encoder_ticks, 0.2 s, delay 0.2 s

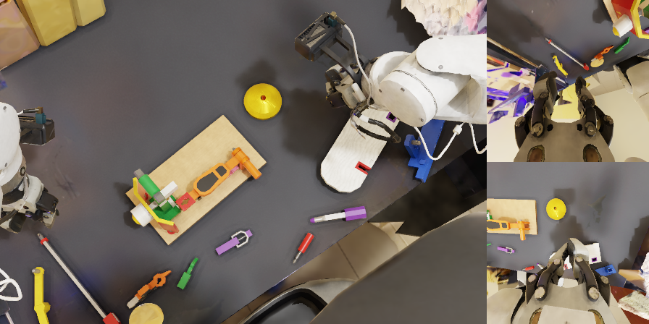R joints 23 -15 -29 -123 5 38 43, 421 -280 175, 49 8 -87, 17 -99 0, 0. L joints -30 -78 58 -57 -45 -20 -76, 495 231 199, -19 13 -97, -66 -75 3, 32. Camera 208 46 1001, 22 -15 -96, -56 -83 0
2309,1872,1720,647,2107,2484,2539,0,1708,1158,2703,1403,1534,1816,1186,32

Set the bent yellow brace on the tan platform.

2310,1871,1720,648,2107,2483,2538,0,1755,1185,2758,1384,1542,1849,1254,32
